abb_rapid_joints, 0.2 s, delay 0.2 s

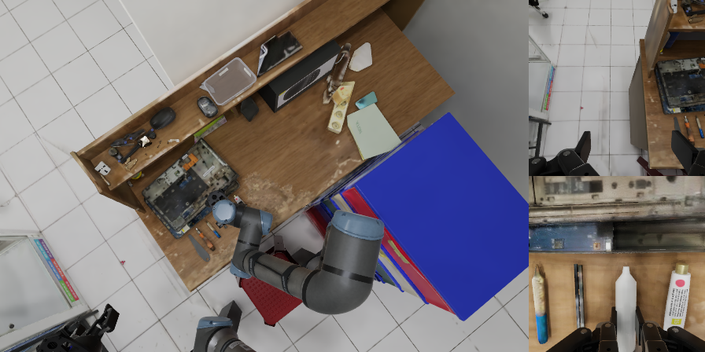R joints -52 -100 -132 -38 90 33, 410 -117 18, 0 1 -100, 8 -100 -1, 22. L joints -45 -53 -111 -86 69 41, 374 319 420, 48 -3 -88, -1 -100 3, 87. Camera 291 -187 1345, 13 -10 -99, -60 -80 0
T_ROB_R: MoveAbsJ [-51.6,-99.8,-132.0,-38.0,90.1,33.2], vmax, fine, tool0;
T_ROB_R: g_MoveTo 21.7;
T_ROB_L: MoveAbsJ [-45.1,-53.1,-111.1,-86.0,69.2,40.9], vmax, fine, tool0;
T_ROB_L: g_MoveTo 87.2;

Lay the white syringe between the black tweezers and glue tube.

T_ROB_R: MoveAbsJ [-51.5,-98.4,-131.1,-40.8,89.9,33.3], vmax, fine, tool0;
T_ROB_R: g_MoveTo 36.7;
T_ROB_L: g_MoveTo 87.3;
